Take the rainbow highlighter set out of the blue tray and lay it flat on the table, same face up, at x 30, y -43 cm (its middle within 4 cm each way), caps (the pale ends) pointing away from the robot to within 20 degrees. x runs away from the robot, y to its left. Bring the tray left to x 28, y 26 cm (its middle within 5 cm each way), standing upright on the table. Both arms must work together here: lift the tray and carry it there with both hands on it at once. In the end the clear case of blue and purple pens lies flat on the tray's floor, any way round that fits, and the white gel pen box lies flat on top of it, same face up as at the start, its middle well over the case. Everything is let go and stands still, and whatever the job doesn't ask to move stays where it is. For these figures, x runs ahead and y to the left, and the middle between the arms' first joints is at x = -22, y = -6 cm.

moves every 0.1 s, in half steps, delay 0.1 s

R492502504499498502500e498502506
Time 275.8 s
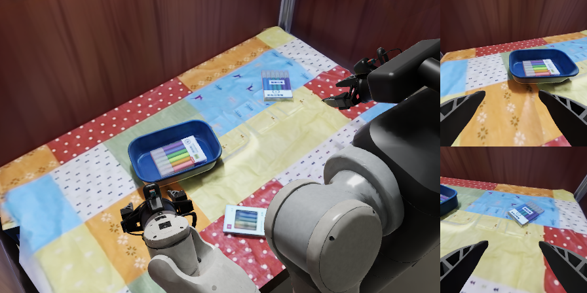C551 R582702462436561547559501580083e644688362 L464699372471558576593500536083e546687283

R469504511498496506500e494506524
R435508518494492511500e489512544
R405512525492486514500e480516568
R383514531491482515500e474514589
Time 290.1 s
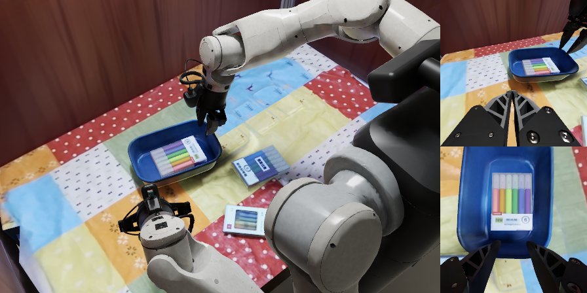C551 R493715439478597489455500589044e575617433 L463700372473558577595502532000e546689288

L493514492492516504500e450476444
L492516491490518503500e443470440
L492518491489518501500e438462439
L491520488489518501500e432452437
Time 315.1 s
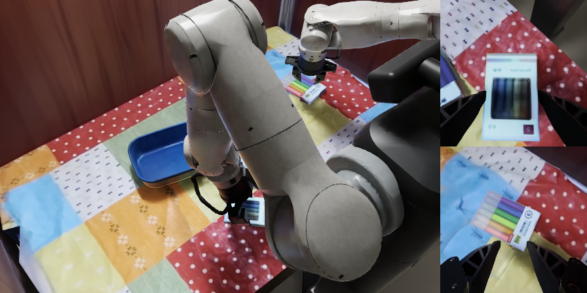C551 R570717490508595529596500473044e634629445 L521722379535594498492500400074e502584362

R493504477500474500500 L511504551500480500490
R496504476498478499500 L509504545500484500490
R494502478498480499500 L508502542500484503490
R493504479498478499500 L508502542500484503490
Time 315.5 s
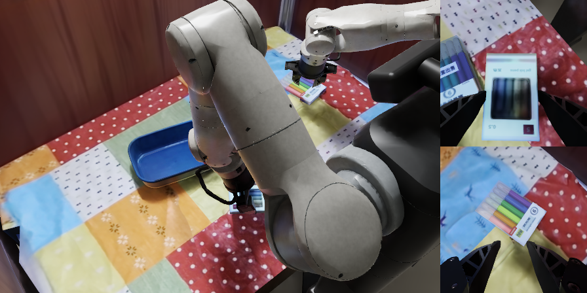C551 R568717486503595530599500489044e636629444 L523723388535594502506500400074e502586364

R496504479500478497500 L509502540500486500490
R496504479501478498500 L508504539500484500490
R494504478500478500500 L509504540502484501490
R496504479498480499500 L509502540500484500490
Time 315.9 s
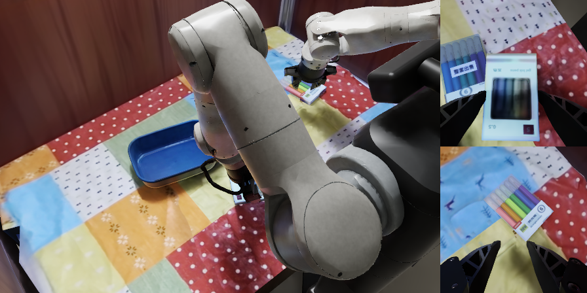C551 R567718482499595531600499505044e638628444 L525723396534594507518500402074e503588365

R496504479498480499500 L509502540500484500490
R496504479498478499500 L508502542502484501490
R496504479498478499500 L509504540500484500490
R493502479498480499500 L508504542500484500490
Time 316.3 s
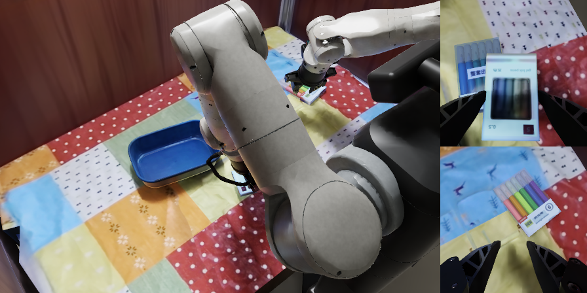C551 R566718479495595529598499520044e640628443 L528724404533594511531500405074e503590367

R494502478498480499500 L509504540502484501490
R496504479500478500500 L508502539502484501490
R496504479501478498500 L508504539500486500490
R497504478500480497500 L508504539500486500490
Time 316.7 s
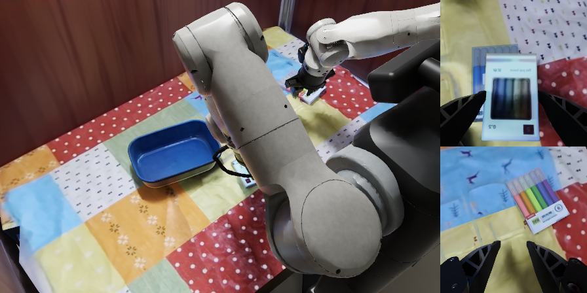C551 R564718475491595528594499535044e641627443 L529725412532594515542500409074e504592369

R492504471498472499500 L509514535500488500490
R490506467498464499500 L507522533502490501490
R494504472498470499500 L504522524
R496504479498482499500 L502516514
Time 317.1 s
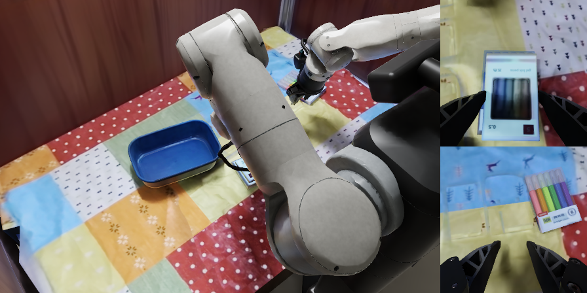C551 R563719470486596525584498554044e642627442 L531728419530594517549500413074e504596371

R500502490500492500500 L499510507499500502514
R501502493 L499504502499500502510
R502502497 L499500502500500500508
hold
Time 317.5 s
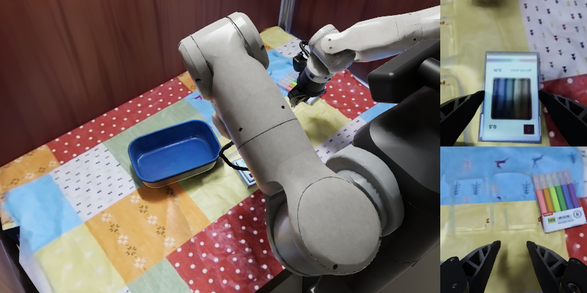C551 R562719468484596525581498558044e643627442 L531729420530594517549500413081e505598372

hold
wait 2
R497502490498488499500 L500484500
R495502481498478499500 L498468499
R491502473498470499500 L496462499500496500460
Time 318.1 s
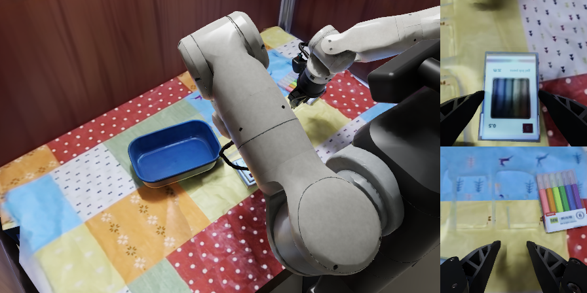C551 R562719467484596523578498563044e643627442 L531727420530594517549500413082e505597372

R489504466500464497500 L492468497500492500460
R488504463500460497500 L486482492500484500460
R489504461498460499500e507506498 L479492488503476500460
R488502463498462499500e504506498 L477498484503470500463
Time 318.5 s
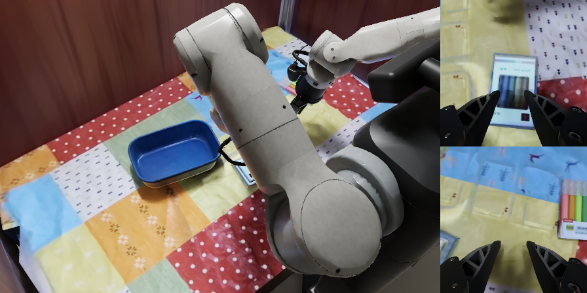C551 R560720460479596518558497582044e644627442 L529722419529593521557500418031e503592368

R488504463497462500500 L473500482501468498478
R488504463498460499500 L473500482501470498500
R491504463498460499500 L473500482500470500500
R489504461498460499500 L473500482500470500500
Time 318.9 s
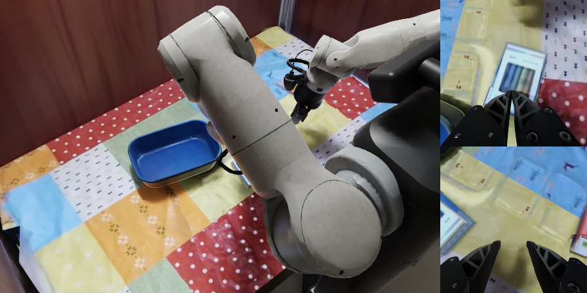C551 R557720453476596511532498595044e644627442 L524722416525593528574501433000e498591364

R488504463498462499500e481480508 L473498482501470498500e471500475
R488504463498460499500e477474510 L472498484501470498500e470502474
R490502467501460498500 L477500484501470498500
R489502466500462497500 L479500484501470498500
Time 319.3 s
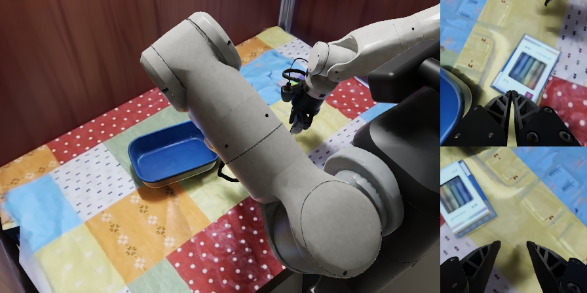C551 R555721445475597502503498600044e641624443 L518722414518592534587501451000e493591360

R488502463498460499500 L479500481501470498500
R487502467500462500500 L479500484501470498500
R491502473500468497500e468472508 L481500485501474498500
R493502477498476499500e469472507 L486500489501482498500
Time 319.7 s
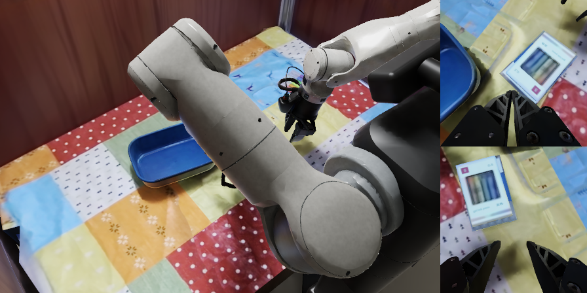C551 R553722438476597495476499597044e636622444 L514722411511592538596500471000e490592357

R494500488501480498500 L492500491501490498500
R497502490501482498500 L495500494500494500500
R496500489500484500500 L496502495500494500500
R496502492500488500500 L497500498
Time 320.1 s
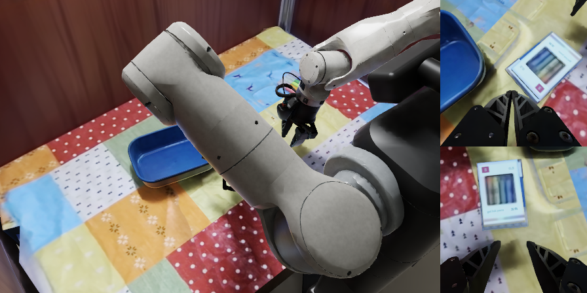C551 R552722434478597491461500592044e632618445 L512722409509591540598500479000e488592355

R495502494500490500500 L497500498498496499500
R496500495500494500500
R498500496500494500500
R498500493500490500500e483484502
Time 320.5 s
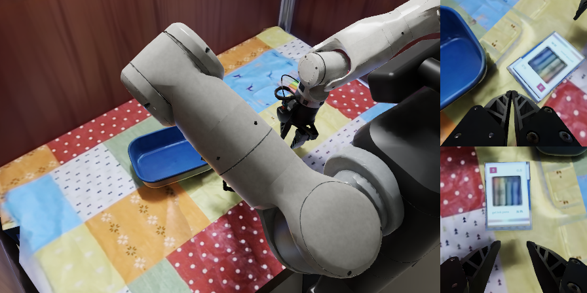C551 R551722433478597489456500590044e630617446 L511722409508591540598500481000e488592355

R496502492500490500500e482484501
hold
hold
hold
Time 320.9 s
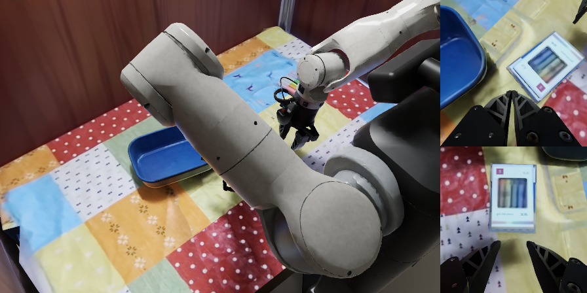C551 R551722431479597488451500587044e628615446 L511722409508592539598499481000e488592355

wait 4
R500524497 L506524499
R499542494 L512542501
R503540492 L512542497
R502534494 L507532501
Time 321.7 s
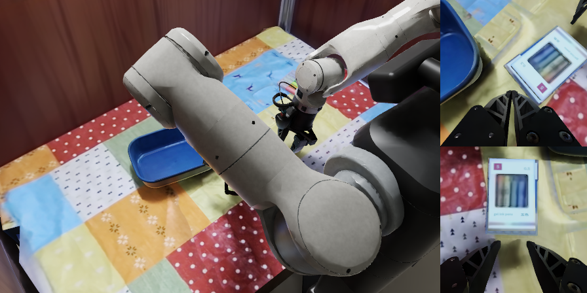C551 R551727431479597488451500587044e626617446 L513727409508592539598499481000e488596357

R500532497 L504530501
R500524497 L504524498
R495512496 L508512503
R488504493 L511504506
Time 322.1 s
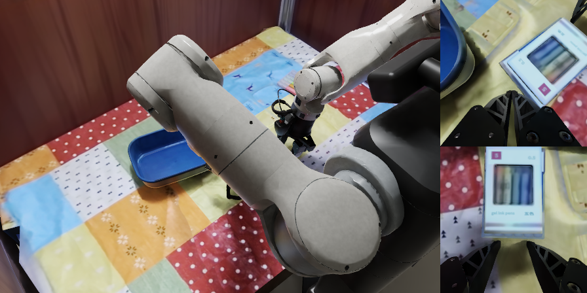C551 R550732431479597488451500587044e623620447 L514732409508591540598499481000e488600360

R486500492 L515502507
R488500493 L514504505
R489500494 L512504504
R491500495 L507502501
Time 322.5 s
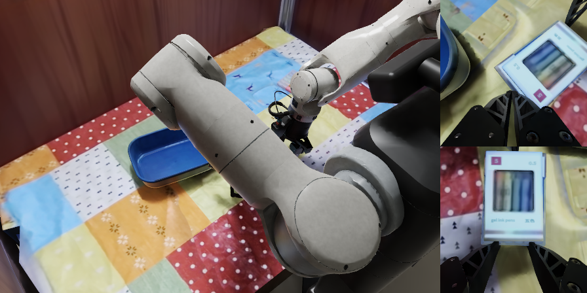C551 R548732429479597488451500587044e621621447 L516732411508591540598499481000e489601361

R492500497 L509502502
R489500494 L513502503
R486498492 L515502504
R489498491 L515502504e513498513
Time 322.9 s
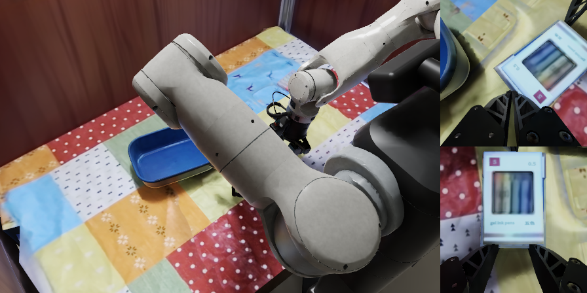C551 R548733429480597489452500587044e620621447 L516732411507592539598500482000e490601362

R489496491 L515500504e513498513
R489496491 L515498504
R489496491 L515498504
R489496491 L515498504
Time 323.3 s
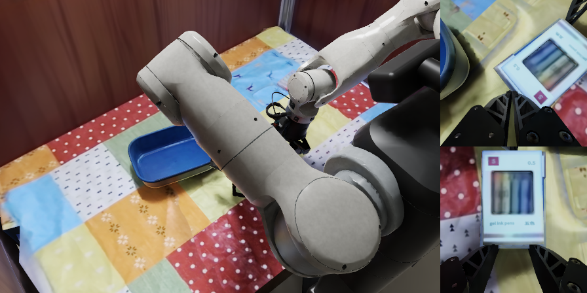C551 R548733429480597489452500588044e620621447 L516732411506592539598501482000e491600363

R489496491 L515498504
R489496491 L515498504
R489494491 L515498504
R489494491 L515498504
R489470491 L515472504
R489444491 L515448504
R488418493 L514424505
R486406492 L513414503
R485424493 L512430504
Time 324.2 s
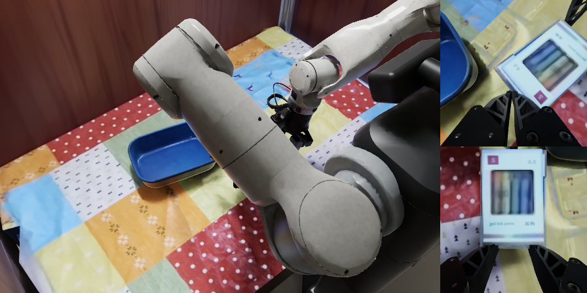C551 R548723429481598489452501588044e623616447 L516722411507592538598500482000e491592359

R486446495 L514452505
R490470490 L516478502
R489484491 L515490504
R489492491 L516498502
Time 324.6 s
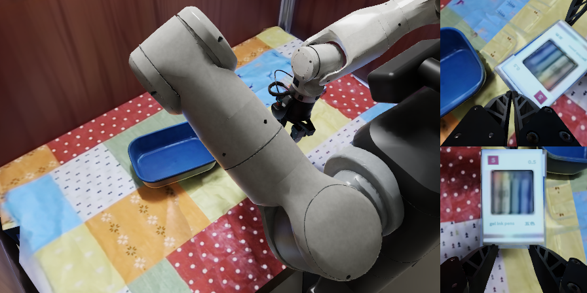C551 R548715429481598489452500588044e625612446 L516714411506592539598501482000e492585354

R489492491 L515498504
R489492491 L515498504
R489492491 L515496504
R489492491 L515496504
R489492491 L515498504
R465492493 L491498505
R440492496 L465498509
R420490499499500504500 L445496513502504497500
R417492499 L441496515
